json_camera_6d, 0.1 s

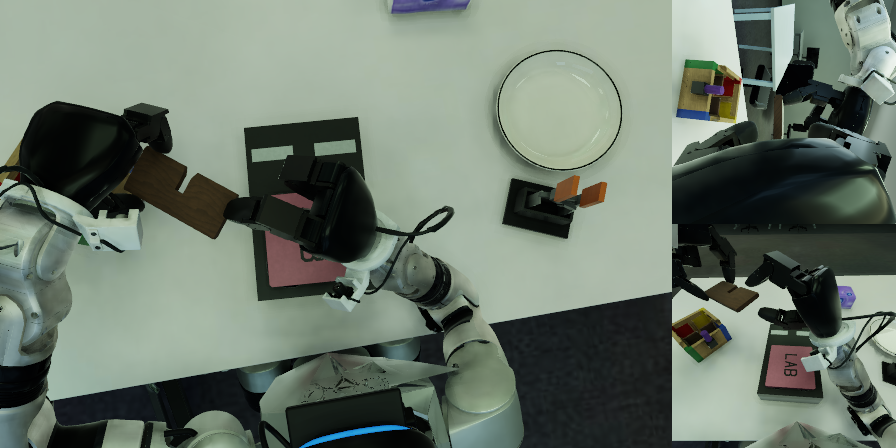R -88 -11 510, -99 -1 16, -16 -9 -98, 43, tips -30 61 129, -31 111 124, -56 44 53. L -185 -49 528, 28 16 95, 45 -89 2, 48, tips 27 55 123, 32 115 125, 53 41 49. Camera 780, 0 -12 -99
{"right": {"position": [-0.088, -0.011, 0.510], "rotation": [-0.027, 0.996, -0.084, -0.161, -0.088, -0.983], "gripper": 0.043, "thumb": [-0.030, 0.061, 0.129], "index": [-0.031, 0.111, 0.124], "middle": [-0.056, 0.044, 0.053]}, "left": {"position": [-0.185, -0.049, 0.528], "rotation": [-0.849, -0.421, 0.321, 0.451, -0.892, 0.023], "gripper": 0.048, "thumb": [0.027, 0.055, 0.123], "index": [0.032, 0.115, 0.125], "middle": [0.053, 0.041, 0.049]}}

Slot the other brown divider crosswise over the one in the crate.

{"right": {"position": [-0.088, -0.011, 0.510], "rotation": [-0.027, 0.996, -0.086, -0.160, -0.089, -0.983], "gripper": 0.040, "thumb": [-0.030, 0.061, 0.130], "index": [-0.031, 0.112, 0.124], "middle": [-0.056, 0.044, 0.053]}, "left": {"position": [-0.183, -0.051, 0.521], "rotation": [-0.848, -0.430, 0.309, 0.452, -0.892, 0.002], "gripper": 0.039, "thumb": [0.027, 0.055, 0.123], "index": [0.032, 0.115, 0.125], "middle": [0.053, 0.041, 0.049]}}
